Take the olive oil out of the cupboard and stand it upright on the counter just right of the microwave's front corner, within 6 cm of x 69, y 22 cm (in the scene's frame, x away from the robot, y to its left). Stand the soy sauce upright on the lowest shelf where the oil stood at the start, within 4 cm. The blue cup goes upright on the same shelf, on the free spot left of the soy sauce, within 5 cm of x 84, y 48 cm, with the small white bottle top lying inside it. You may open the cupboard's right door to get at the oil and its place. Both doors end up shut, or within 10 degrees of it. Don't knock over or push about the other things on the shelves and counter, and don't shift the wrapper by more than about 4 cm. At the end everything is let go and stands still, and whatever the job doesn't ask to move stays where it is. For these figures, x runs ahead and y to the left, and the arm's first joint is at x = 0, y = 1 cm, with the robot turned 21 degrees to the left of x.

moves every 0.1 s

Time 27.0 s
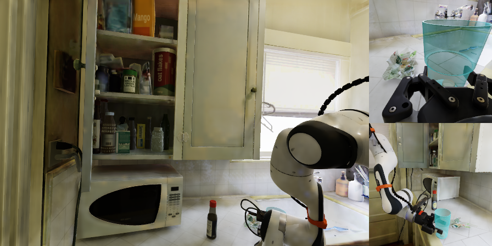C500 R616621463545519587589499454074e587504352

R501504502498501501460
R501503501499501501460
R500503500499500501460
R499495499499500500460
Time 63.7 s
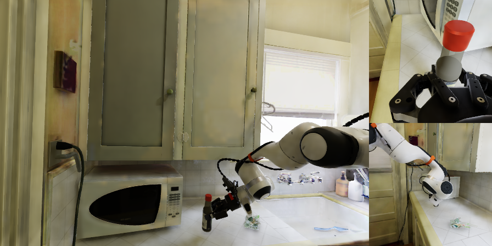C500 R530610463412548499498498600048e606511367

R504487492
R504487492
R504488492
R503490492
R502494493
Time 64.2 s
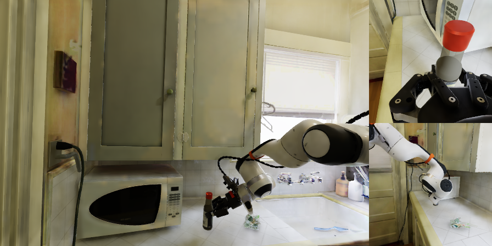C500 R531607462413548499499499600048e607509365

R501498495
R500501497
R500502499
R500502501
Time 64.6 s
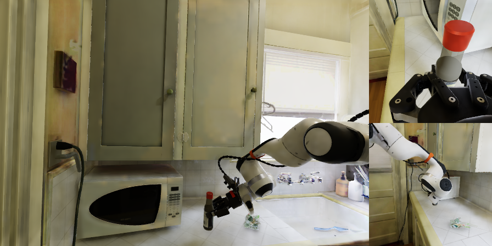C500 R531606461413548498498501600048e607508365

R500501502
R499501503
R499501503
R499501503
R499501503
R499501503
R499501503
R509501504500501500490
R519501505500503500490
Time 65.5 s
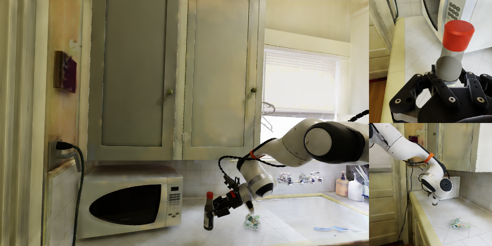C500 R532606461413548499499501600048e608508365

R538500506500506500490
R553499506500509501490
R564498503500512501490
R568495500501513501490
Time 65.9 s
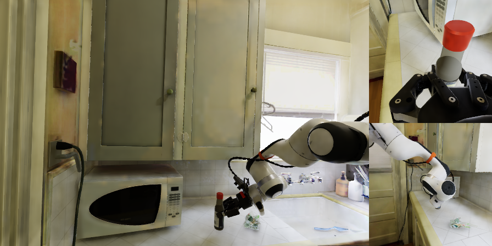C500 R548608466413550505507502600048e612507365

R562495496502512502490
R554496494502511502490
R541501492502509502490
R531507492502508501490
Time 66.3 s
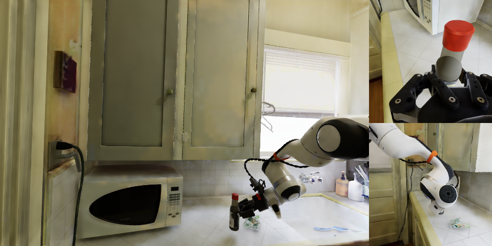C500 R565609468414549514517502598048e617504363

R518512492502505501490
R508515492502503501490
R502515494502502501490
R500515497503502501490
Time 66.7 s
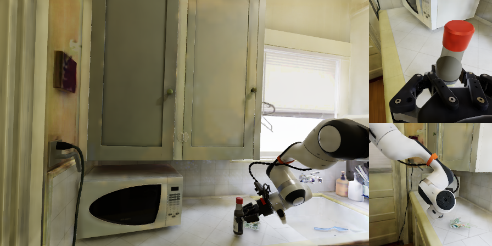C500 R569613466414549516519503598048e619505364

R500511498503502500490
R500506499503502500490
R500502500503502500490
R500501500502502500490
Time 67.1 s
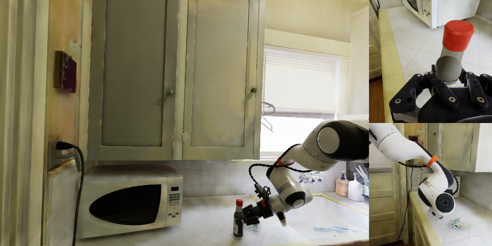C500 R569615466414548516519502598048e619506365

R500501500502502500517
R500501500502502500517
R500502500502502500517
R500503498502502499510
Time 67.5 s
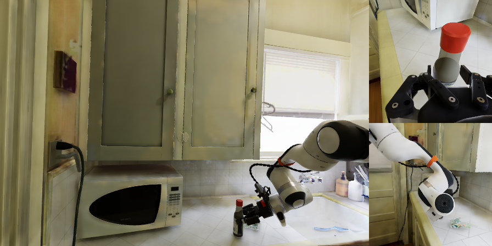C500 R568614466413547518520501598064e619506365

R501504497
R501504496
R500502497
hold
